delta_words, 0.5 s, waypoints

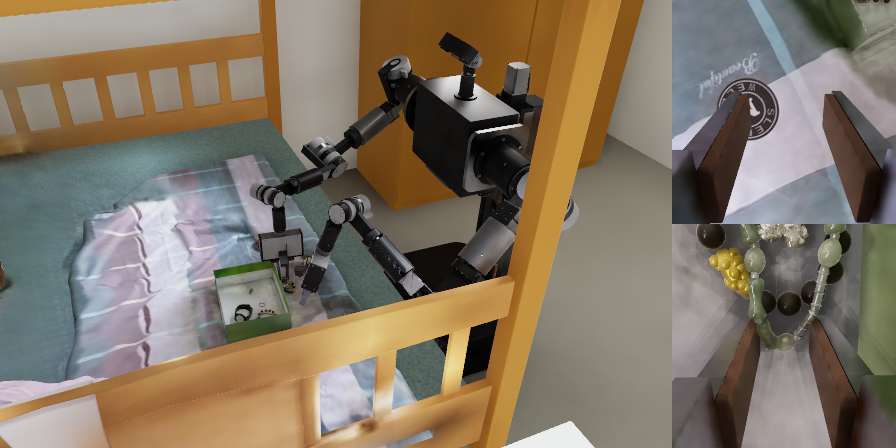R -180 1292 1576, 2 99 -10, -97 0 -24, 20. L -88 1108 1258, -33 94 -2, 16 8 98, 30. Camera 1308, 0 56 83, 100 0 0

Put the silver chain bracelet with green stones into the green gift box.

R right 3 up 84 close 20 L right 0 tipaway 0 close 1
